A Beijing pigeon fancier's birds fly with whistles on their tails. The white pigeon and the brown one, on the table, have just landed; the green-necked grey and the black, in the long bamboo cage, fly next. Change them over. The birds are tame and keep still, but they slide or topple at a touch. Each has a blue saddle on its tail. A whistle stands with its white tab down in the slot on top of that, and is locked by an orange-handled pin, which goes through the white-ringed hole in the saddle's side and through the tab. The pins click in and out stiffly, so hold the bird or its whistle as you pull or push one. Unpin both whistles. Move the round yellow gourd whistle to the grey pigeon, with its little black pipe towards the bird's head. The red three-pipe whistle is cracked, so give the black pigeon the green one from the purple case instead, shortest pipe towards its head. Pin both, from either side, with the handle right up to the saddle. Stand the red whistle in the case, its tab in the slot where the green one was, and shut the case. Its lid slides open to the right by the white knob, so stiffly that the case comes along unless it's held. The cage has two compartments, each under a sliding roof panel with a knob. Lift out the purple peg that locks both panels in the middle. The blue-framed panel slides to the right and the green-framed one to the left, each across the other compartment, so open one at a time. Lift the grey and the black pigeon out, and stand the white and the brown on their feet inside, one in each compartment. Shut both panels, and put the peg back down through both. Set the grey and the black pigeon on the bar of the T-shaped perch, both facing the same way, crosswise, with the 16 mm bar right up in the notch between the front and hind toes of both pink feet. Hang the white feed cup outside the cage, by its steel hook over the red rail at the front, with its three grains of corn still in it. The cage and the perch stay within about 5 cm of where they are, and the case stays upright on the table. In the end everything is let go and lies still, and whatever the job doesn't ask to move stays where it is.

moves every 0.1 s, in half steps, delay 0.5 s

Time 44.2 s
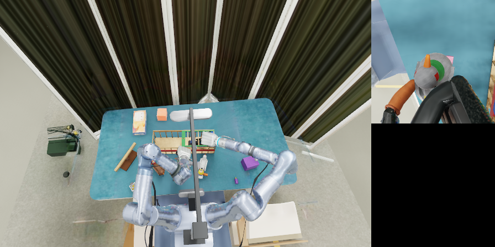C559 R530789389510599496404511527066e605706323 L489798360512595471518526595052e452699337

L500498502500538498490
L498500502500538500490
L498502500500538500490
L498504502500538498490
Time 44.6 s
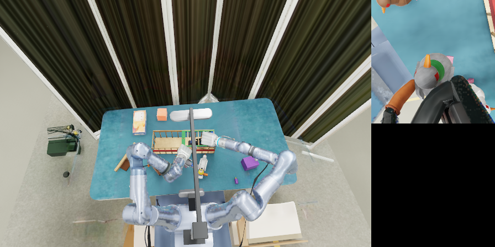C559 R530789389510599496404511527066e605706323 L489797361504595470543526586052e441696336

L498504502500538498490
L498508500500538500490
L498510498500538500490
L498514496500538500490
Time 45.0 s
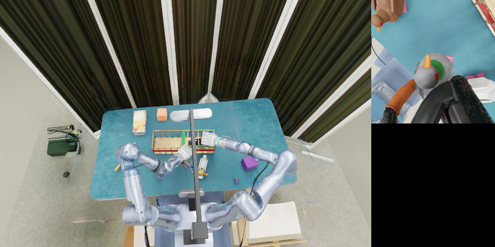C559 R530789389510599496404511527066e605706323 L489797361495595470565526571052e431694334

L498518496500538500490
L499524490500538500490
L501530484500538500490
L503538480498538498490
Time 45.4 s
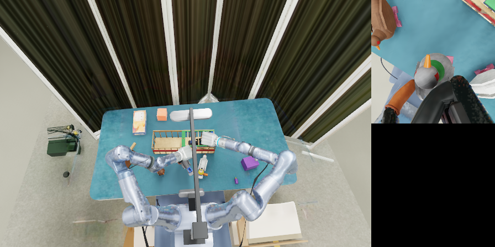C559 R530789389510599496404511527066e605706323 L488798361488595472582526550052e422694331

L503544478498540498490
L502548476498538500490
L504544476498536500490
L503528482498522500490
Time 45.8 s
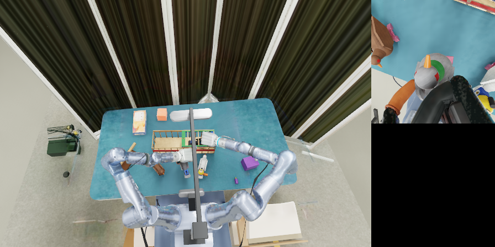C559 R530789389510599496404511527066e605706323 L488802360480595478593526527052e416699330

L505524488498512500490
L504524494500508500490
L502524494498506498490e496532498
L502520494e496528498
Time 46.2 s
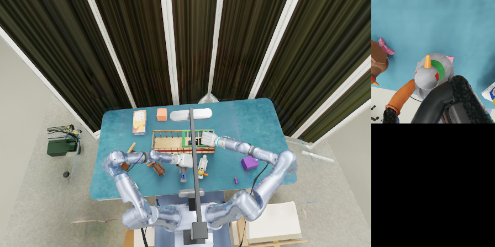C559 R530789389510599496404511527066e605706323 L488810357475595484597526500052e413709330

L502518496498504500490
L502516494
L502516496500504500490
L502516494
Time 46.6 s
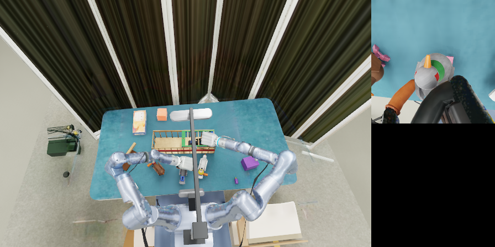C559 R530789389510599496404511527066e605706323 L488815355473595486596526491052e414714331

L502512496500504500490
L502506496500502500523
L502504498500502500523
L502502496498500500519
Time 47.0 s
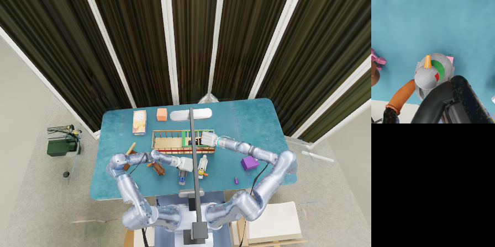C559 R530789389510599496404511527066e605706323 L488818354473595486596526489052e413718330

L502502498498500500506
hold
hold
L502500496
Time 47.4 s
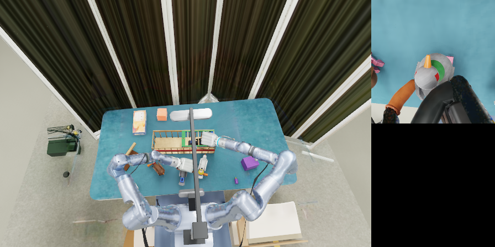C559 R530789389510599496404511527066e605706323 L488820354473595487596526488057e414720330

L502500496
hold
hold
hold
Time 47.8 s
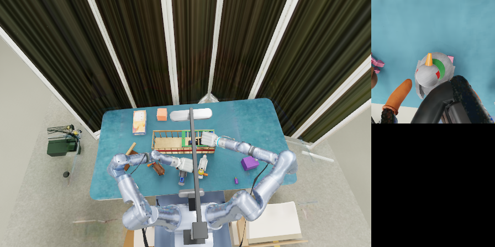C559 R530789389510599496404511527066e605706323 L488820354473595487596526488065e414720330

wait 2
R504504494506486500500
R509508487514470499500
R513514479514466499495
R511514479514466499495
R511514479514466499494
R510514477514466501500
R510514477514464501495
R510514475514464499500
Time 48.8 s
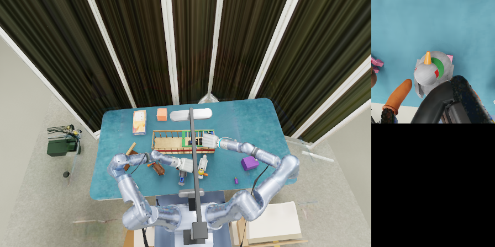C559 R531789388511599505402511514066e609713319 L488820354473595487596526487065e414720330

R508516472514466499494 L500472500
R508516472514466501500 L500444500
R508516474512468501495 L520438501499504492494
R508516476512470501500 L540446499493508483494
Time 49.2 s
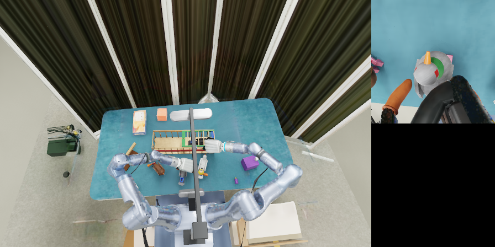C559 R533792384510598520401512490061e612725313 L488820354473595487596526487065e414720330

R503512480510478501500 L540460497491506483500
R501512478508478501500 L546472495489506483490
R504514476512474499500 L559476490487508479490
R503514480510478499500 L555480490489508481500
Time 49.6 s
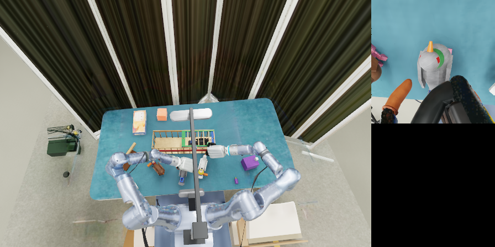C559 R535795380504594533407515467054e612732312 L490814353474595485596524486065e414716331

R501514478508476501492 L555480490487508481492
R502516474512472501492 L561476490486510477491
R502518474508476501500 L553478492489508479500e524546504
R502522470510474501500 L533504492493504487500
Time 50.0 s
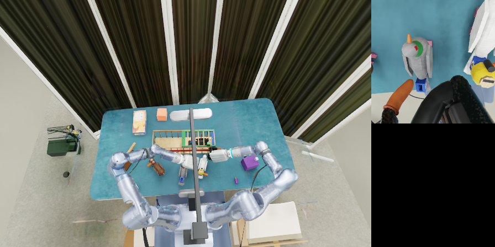C559 R537797376497591542414519453052e610735312 L499806352485597480597511480057e415717331

R502524464514468501500 L520528497496502494500
R501534452514464501492 L514532499496502496500
R499536450514464503492 L512522499496502496500
R500540446514464503493 L508514501
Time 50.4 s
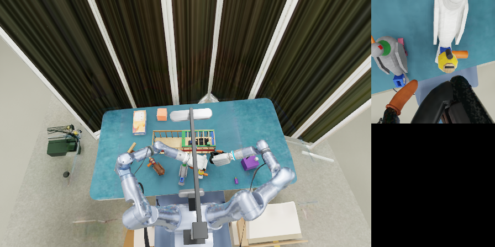C559 R537800372489587548423524440043e608738315 L511801349498596471596494474046e419725333

R498542444514466503500 L506510500500502498500
R498544442514466505495 L504506502
R498544442514464505500 L502504502
R498542444512466503500
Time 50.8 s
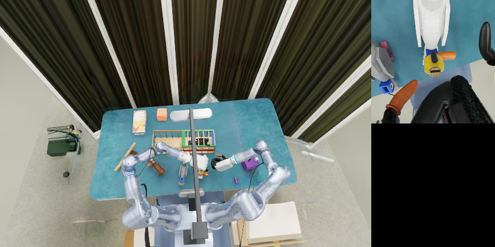C559 R538805365477581554438531428037e604741318 L515805348502595468595488472046e423733332

R495536452510472503500 L498500504
R497528462508478503500 L498500504
R487518479504486500500 L498500504
R479510491502492500500 L498500504
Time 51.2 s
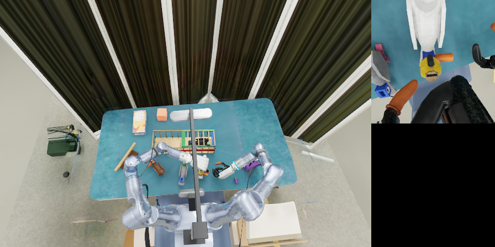C559 R538814354460573556457539419030e599745320 L516807348503594467595487471046e425735332

R476506498502494500500 L498500504
R482506499 L498500504
R486506501502496500500
R486506501
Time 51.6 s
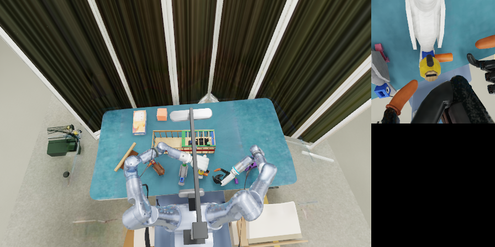C559 R537820345449567553471544415029e595749322 L516807348503594467595487471046e425735332

R486506499502496500500
R486504499
R490506501
R494504502
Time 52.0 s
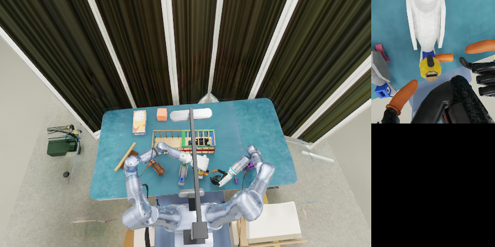C559 R533821345446567551474545414029e593749323 L516806348503594467595487471046e425735332

hold
hold
hold
hold
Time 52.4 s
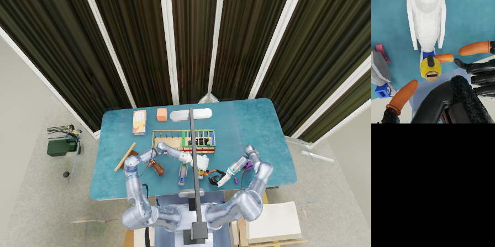C559 R531822344445566551476545414029e591750324 L516806348503594467595487471046e425735332

hold
hold
hold
R488502501500498502500 L500522500
R476504504500498504500 L500542500500500498500
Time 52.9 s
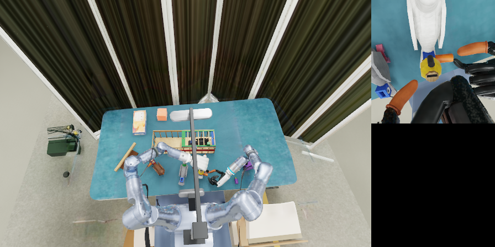C559 R530822344445566551476546414029e591750324 L516806348503595467595487471046e425735332

R472500502 L503542492
R474496502 L503530490
R486496503500500502473 L502514494498500500460
R494498504500500502473 L502506494498500500460
R500498502500500502489 L502500494500500500471
R500498500500500500489 L502500494500500500471
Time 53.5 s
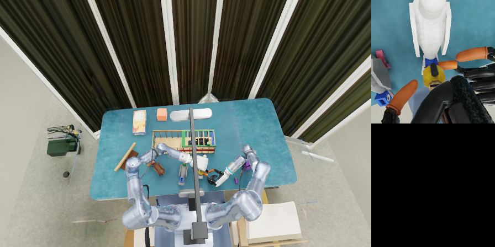C559 R527823345444565551476546414029e588751325 L516811349504595469595487472046e426738332

R498498500500500500489 L502500494498502500471
R504498500 L502500496
R508498499 L504500494
R514498497 L502500494
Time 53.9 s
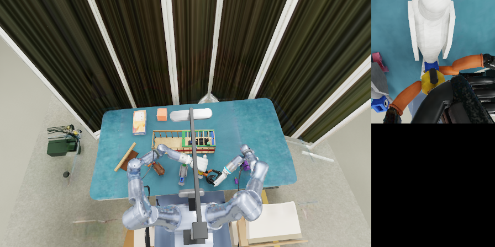C559 R525823345443565550476545414015e587752326 L516814349504595468595487472033e428740331

R518498495 L502500494
R524500494 L502500494
R524500494 L502500494
R522500493 L502500494
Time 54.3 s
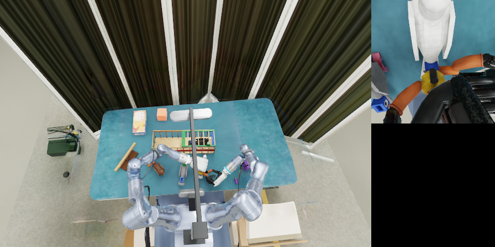C559 R525823345443565550476546414015e587751326 L516814349504595468595487472033e428740331

R518500495 L502500494
R518500495 L502500494
R518500495 L502500494
R516500495 L502500494
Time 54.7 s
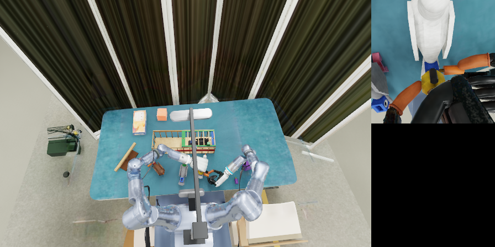C559 R528823345443565550476546414015e588751326 L516814349504595468595487472033e428740331

R517498493 L502500494
R510498495 L502500496
R506498496
R502498496
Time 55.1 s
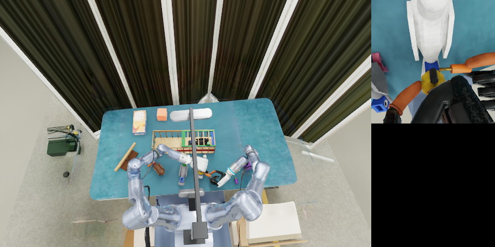C559 R531823344443565551476546414015e588751325 L516814349504595468595487472033e428740331

R500496496
R500496496
R502498496
R502498498
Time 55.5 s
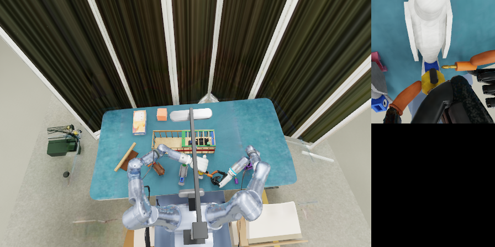C559 R533824344444565551476546414015e589751325 L516814348504595468595486471033e428741331

hold
R502498496
R500496496
R500496496
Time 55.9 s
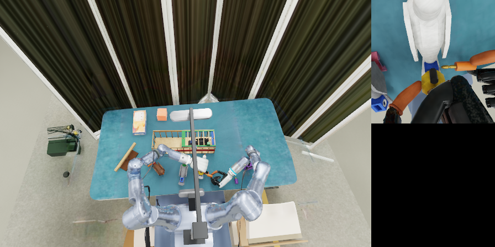C559 R533823344443565551476546414015e589751325 L516814348504594467595486471033e428741331

hold
hold
hold
hold
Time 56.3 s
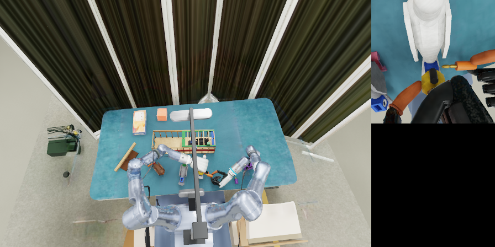C559 R533823344443565551476546414015e589751325 L516814348504594467595486471033e428741331

hold
hold
R490494471498496498490 L500490500
R482488445496490496490 L500482500
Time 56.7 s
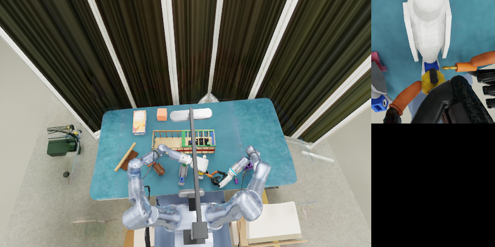C559 R533823343443565550476546414015e590751324 L516814348504594467595486471033e428740331

R482490441500488496490 L498476500
R465496460500490496490 L498474502
R444500470498490496490 L500472502
R443498480500490498490 L500476502
R438502496502492500490 L484470495502498498490
R433508514 L467464490
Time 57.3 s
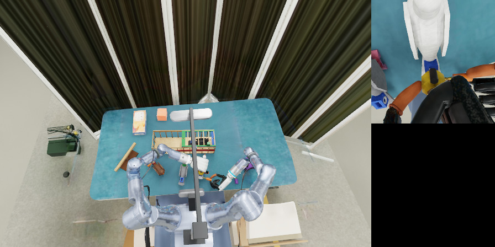C559 R531821336442567546481544412015e595750321 L516812348504594467595487472033e427739332

R429508519500496500490 L460464491502496500490
R445504514 L449478489502494502490
R457500509 L435488482500494502490
R463502510 L425496479500492502490
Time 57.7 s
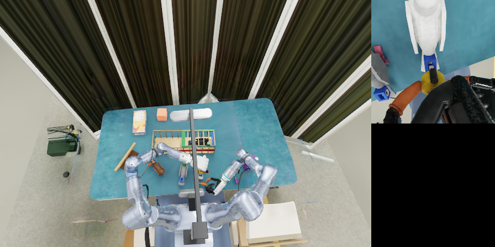C559 R521821330441569541488542410015e595750321 L516807348504594467595486472033e424736332

R475502508 L453498487
R482500507 L453498487
R483502507 L445496482502496500490
R480502507 L441496482502494502490
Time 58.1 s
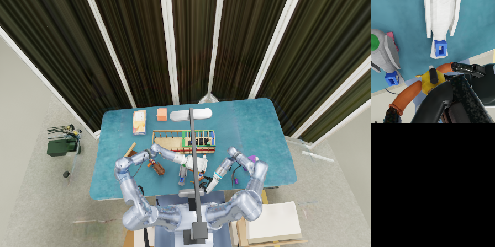C559 R510822332440570539490542410015e587751326 L507802345505595468596486474033e414731328

R484502505 L453496485
R488500505 L469508490e478510472
R490500505 L478520493500498500490e487520479
R490500505 L488522495
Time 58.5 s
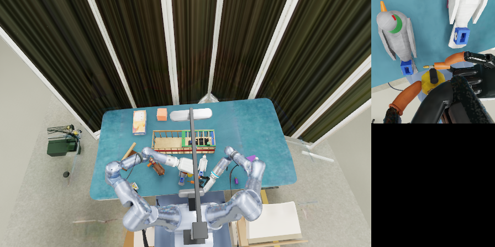C559 R506822333440570539490542410015e584752328 L497801341505595468597487478033e405729322

R492502503 L490518495
R494502504 L492512495
R494502504 L492512495
R494500506 L494512496
